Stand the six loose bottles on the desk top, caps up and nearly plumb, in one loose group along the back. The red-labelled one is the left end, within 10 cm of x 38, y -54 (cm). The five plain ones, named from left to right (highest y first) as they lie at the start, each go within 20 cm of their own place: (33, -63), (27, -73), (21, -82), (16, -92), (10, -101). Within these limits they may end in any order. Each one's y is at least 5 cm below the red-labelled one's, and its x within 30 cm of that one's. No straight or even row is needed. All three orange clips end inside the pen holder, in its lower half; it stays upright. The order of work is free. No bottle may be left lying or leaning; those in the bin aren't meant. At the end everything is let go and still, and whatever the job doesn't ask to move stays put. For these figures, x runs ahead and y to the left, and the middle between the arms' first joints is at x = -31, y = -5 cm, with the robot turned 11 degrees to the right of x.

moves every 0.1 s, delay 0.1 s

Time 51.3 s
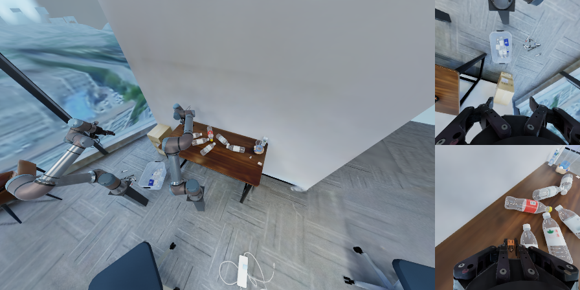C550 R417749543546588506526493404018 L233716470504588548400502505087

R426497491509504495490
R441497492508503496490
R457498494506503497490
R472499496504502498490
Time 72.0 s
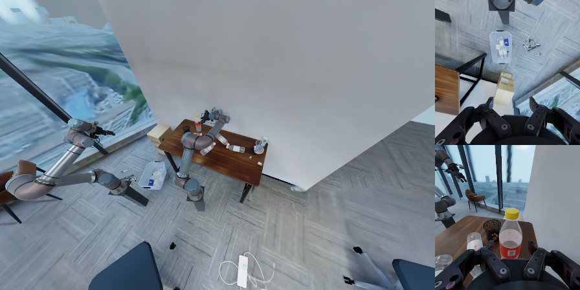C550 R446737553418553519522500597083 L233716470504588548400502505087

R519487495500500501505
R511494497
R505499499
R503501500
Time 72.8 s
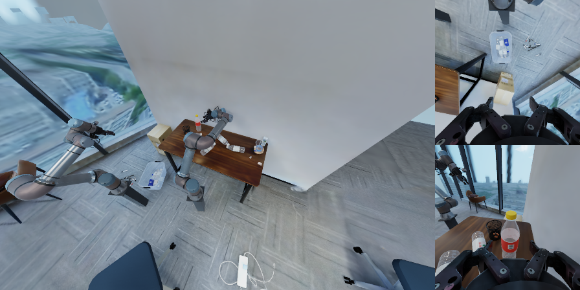C550 R451733552417553519522500597088 L233716470504588548400502505087

hold
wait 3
R499504493500498498500
R497515476500493494500
R495530449500486488500
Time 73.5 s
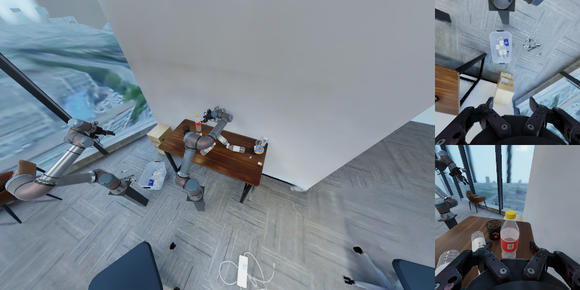C550 R451735552417553518522500598088 L233716470504588548400502505087

R494544420501478482500
R494556393501470478500
R495546409501474482500
R496549397500471482500
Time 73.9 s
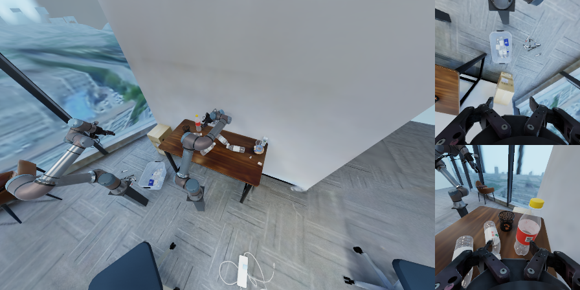C550 R450745533424565504503498600088 L233716470504588548400502505087

R498548393500469484500
R499545393499469485500
R500537409499473488500
R500525435499481492500
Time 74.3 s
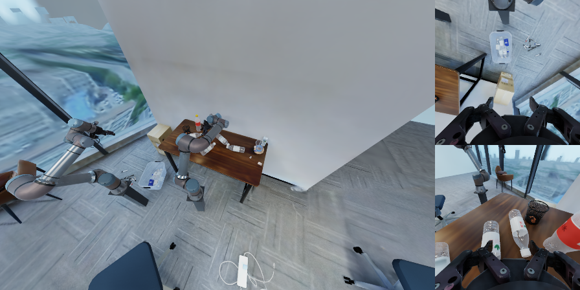C550 R450757508434574486479499598088 L233716470504588548400502505087

R500515460500488496500
R500507478500494498500
R500503489500497499500
R500501494
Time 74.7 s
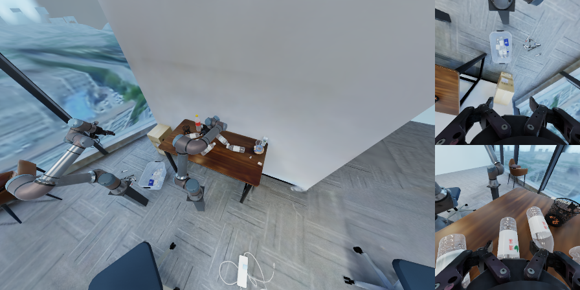C550 R450760499439576480469500595088 L233716470504588548400502505087

R501500497
hold
hold
hold
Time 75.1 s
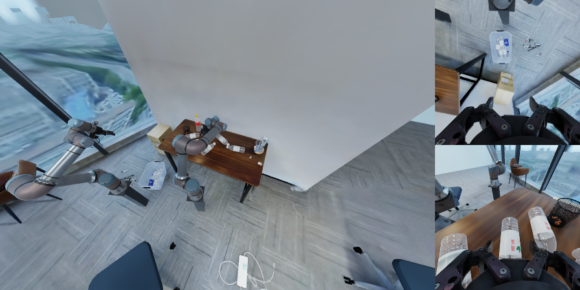C550 R450760498439577480469500595088 L233716470504588548400502505087

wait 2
R499505501
R499510501
R499515501
R499518500
R499519500
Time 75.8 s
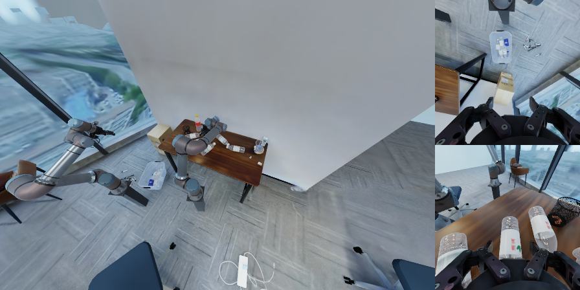C550 R450762498439577480469500595088 L233716470504588548400502505087

R499519500
R499515501
R499514501
R499513501
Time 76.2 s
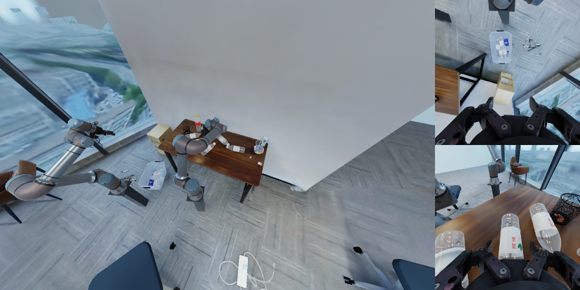C550 R450766498439577480469500595088 L233716470504588548400502505087

R499513501
R499513500
R499512500
R499511500
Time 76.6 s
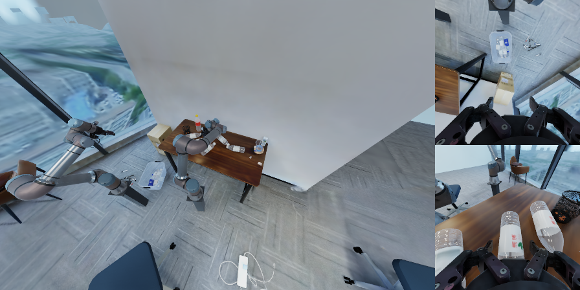C550 R450769498439577480469500595088 L233716470504588548400502505087

R499510500
R499509500
R499509501
R499508501
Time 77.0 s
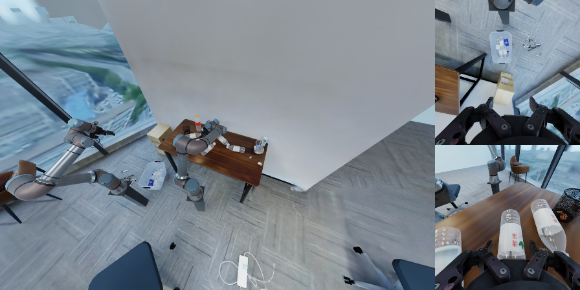C550 R450770498439577480469500595088 L233716470504588548400502505087

R499507501
R499507500
R499507500
R499506500
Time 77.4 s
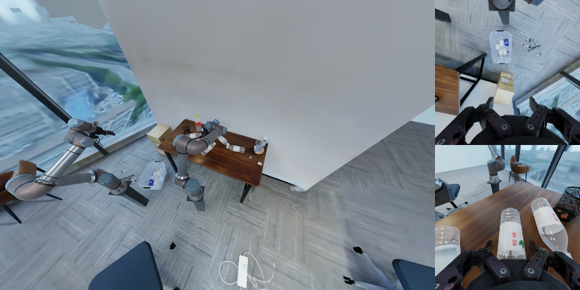C550 R450772498439577480469500595088 L233716470504588548400502505087

R499506500
R500506500
R500506501
R500506501
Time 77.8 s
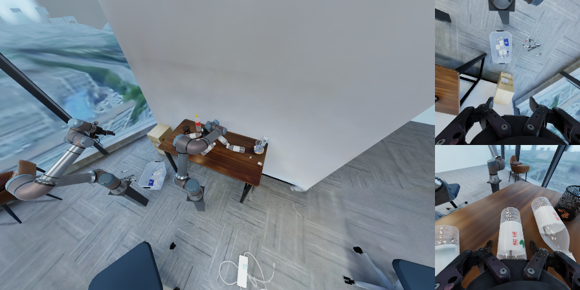C550 R450773498439577480469500595088 L233716470504588548400502505087

R499506501
R499507500
R499506500
R499505500500500500460
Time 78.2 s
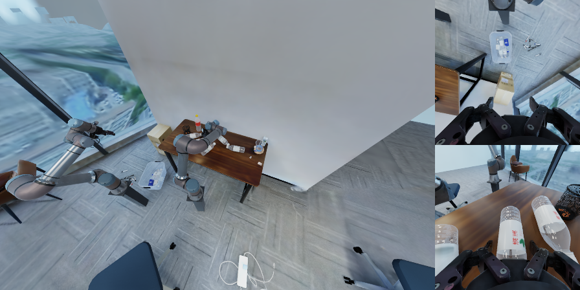C550 R450774498439577480469500595088 L233716470504588548400502505087

R499504500500500500460
R499503500500500500460
R499502500
R499502500500500500460
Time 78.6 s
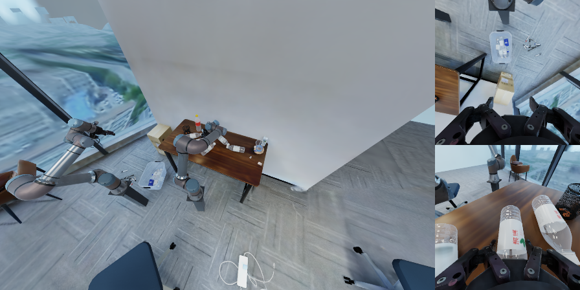C550 R450774498439577480469500595060 L233716470504588548400502505087

R499501500500500500460
R500501500500500500460
R500501500500500500460
hold
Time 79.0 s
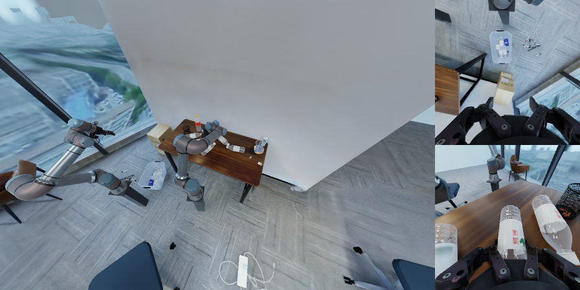C550 R450774498439577480469500595060 L233716470504588548400502505087

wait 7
R500493500
R500485500
R511472511502499494490
R523461522505499488490
R534456531507498483490
R540455537509498479490
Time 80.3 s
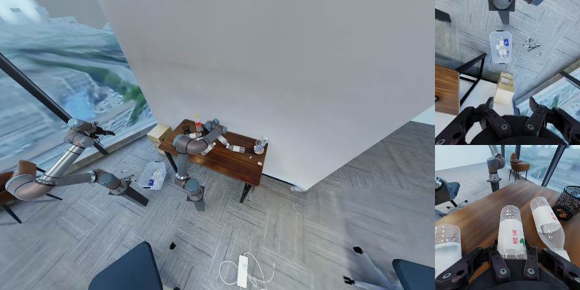C550 R454767502445582482468500595060 L233716470504588548400502505087

R542458538510498477490
R541461538510498476490
R538466535510498475490
R535470532510498475490
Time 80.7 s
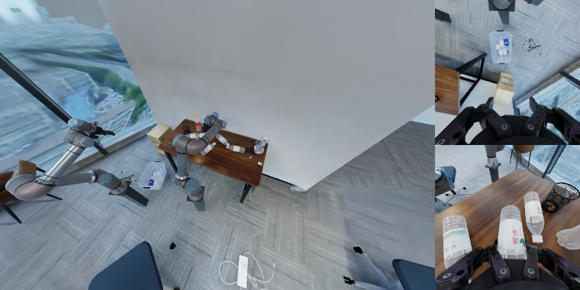C550 R463758510460591487466498594060 L233716470504588548400502505087

R529475526510498475490
R524479522510498475490
R521483519511498475490
R520488518511498475490
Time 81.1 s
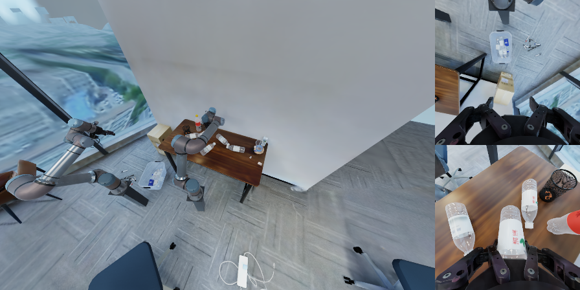C550 R470753517480598495464498593060 L233716470504588548400502505087

R519493517510498475490
R519496516510498475490
R518497516510498475490
R518497516510498475490
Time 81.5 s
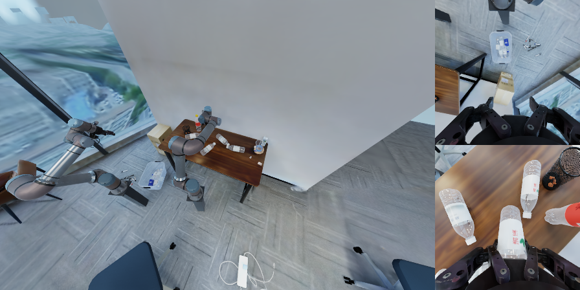C550 R475752521503600504462498592060 L233716470504588548400502505087

R518497516511498475490
R518497516511498475490
R518497516511498475490
R518497516511498475490
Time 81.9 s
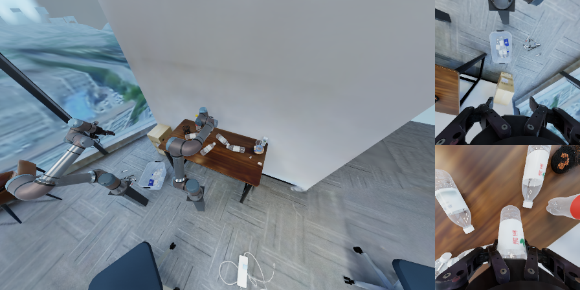C550 R479752525524596513459497591060 L233716470504588548400502505087

R518497516510499476490
R518497516510499476490
R514497512508499481490
R513498511507499482490
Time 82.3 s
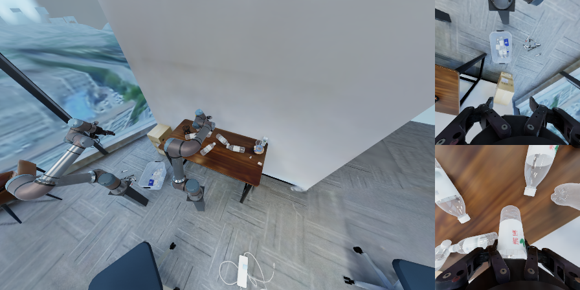C550 R483751529540589521458498591060 L233716470504588548400502505087

R512499511507498483490
R511500510506499485490
R511500510506499485490
R511500510506499485490
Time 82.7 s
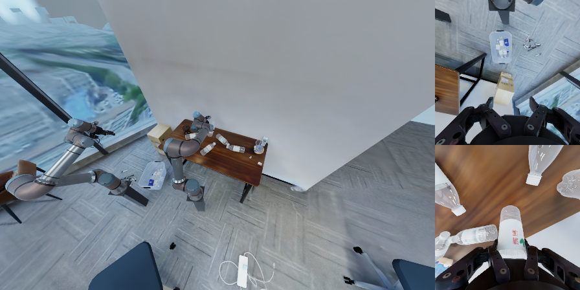C550 R486751531551582526457498590060 L233716470504588548400502505087

R510500509506499485490
R509500508505499488490
R508500507504499489490
R507500507504499490490
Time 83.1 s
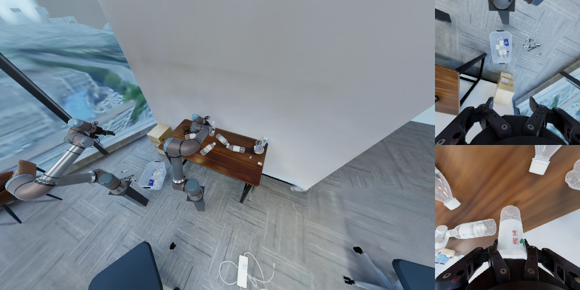C550 R489750533561573531456499590060 L233716470504588548400502505087

R507500507503499490490
R507500506503499490490
R506500506503499491490
R505501505503499492490
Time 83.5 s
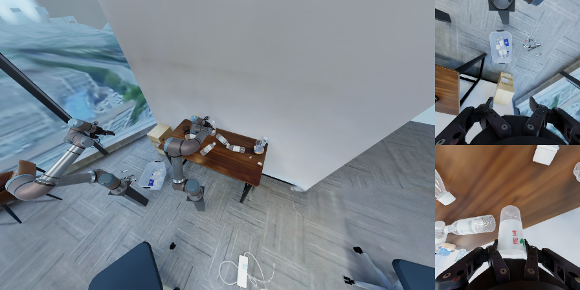C550 R490750535565568533455500589060 L233716470504588548400502505087

R503502503502499495490
R502504502501500497490
R501505501
R501505501
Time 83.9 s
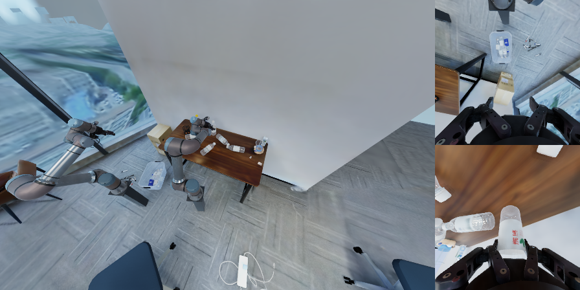C550 R491751535568565535455500589060 L233716470504588548400502505087

R500505500
R500505500
R500505500
R500505500
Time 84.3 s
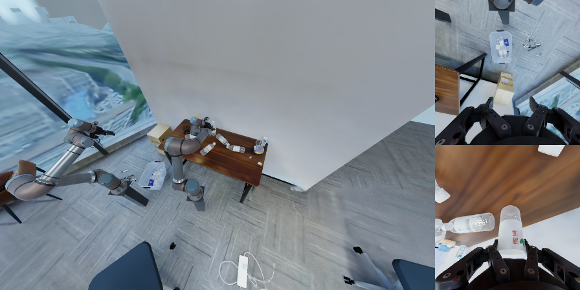C550 R491752535568565534455500589060 L233716470504588548400502505087

R500505500
R500505500
R500505500
R500506501
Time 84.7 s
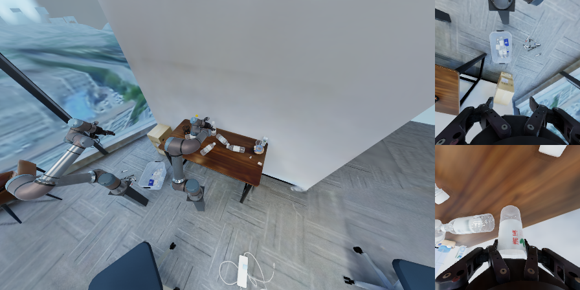C550 R491752535568565534455500589060 L233716470504588548400502505087

R500506501
R500505501
R500503500
R500502500
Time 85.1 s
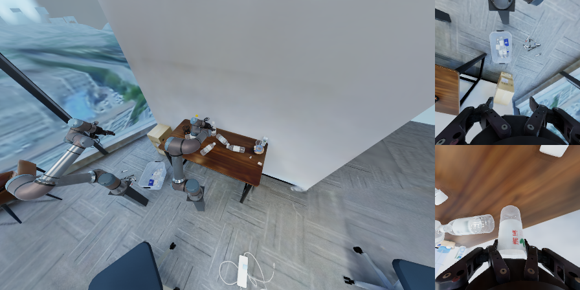C550 R491753536568565534455500589060 L233716470504588548400502505087

hold
hold
R500501500500500500523
R500501500500500500523
R500501500500500500523
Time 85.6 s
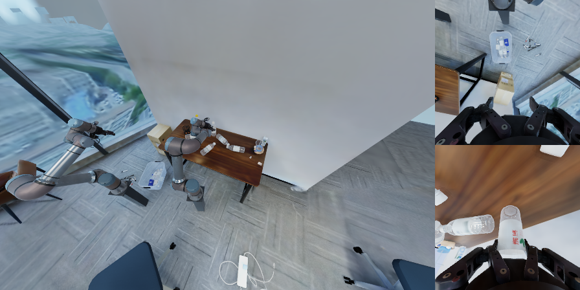C550 R491754536568564534455500589060 L233716470504588548400502505087

R500501500500500500523
R500501500500500500518
hold
hold
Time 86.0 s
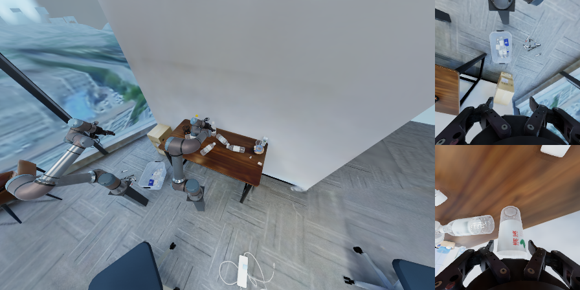C550 R491754536568565534455500589083 L233716470504588548400502505087

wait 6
R492492496
R483484492
R471472485
R461461480
R455452479500500500505
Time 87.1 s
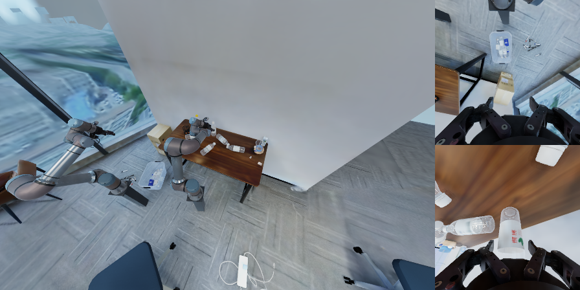C550 R486750534568565534455500589083 L233716470504588548400502505087

R451446480500500500505
R449442483500500500505
R448439487500500500505
R448438489
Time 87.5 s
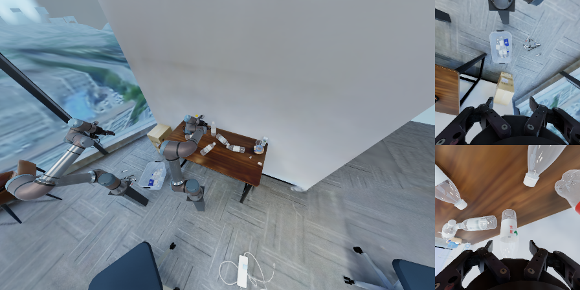C550 R473736529568565534455500589088 L233716470504588548400502505087

R448438491
R447437491
R447437491
R460451493
